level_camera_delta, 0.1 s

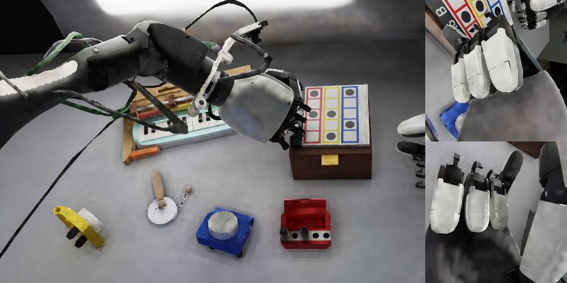R 144 643 462, -59 0 81, 0 -100 0, 24, tips 39 99 68, 42 49 74, 22 76 5, 36 77 -8, 48 76 -26. L -36 626 548, 2 95 32, 79 18 -59, 33, tips 37 -96 65, 37 -36 68, 23 -70 6, 37 -68 -8, 51 -65 -21. Camera 719, -18 77 61, 98 22 0

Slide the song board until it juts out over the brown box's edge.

R500500500500500500507t500500500i500500500 L501503502500498502507t500500500i500499500
